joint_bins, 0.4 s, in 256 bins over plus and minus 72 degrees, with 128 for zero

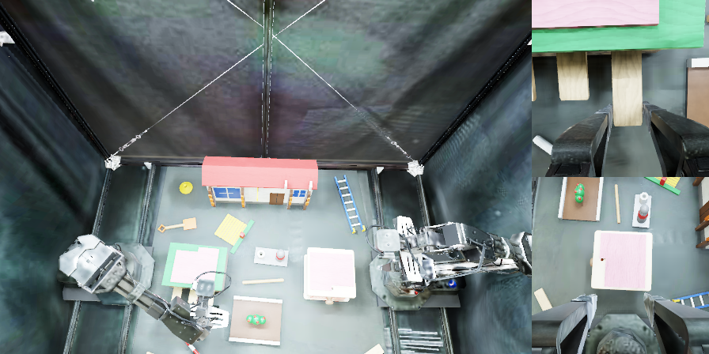R joints -1 -50 20 1 92 0, -5 -301 342, 0 45 -89, 100 1 0, 42. L joints -32 10 25 21 67 -129, -111 169 51, 38 -2 -92, -7 -100 -1, 27. Camera -216 4 1238, 43 -1 -90, 2 -100 2

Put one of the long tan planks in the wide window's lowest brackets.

128 128 128 128 128 128 168 124 130 125 127 130 125 74
